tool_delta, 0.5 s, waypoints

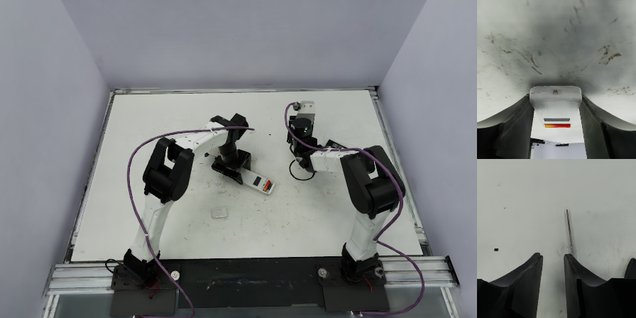R 204 870 659, 9 38 92, 100 -3 -8, 24. L 1 936 510, 13 99 -7, 49 0 87, 54. Camera 950, -1 85 52, 100 2 0

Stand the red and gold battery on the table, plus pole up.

R500473435491504514501 L499503502500499499482
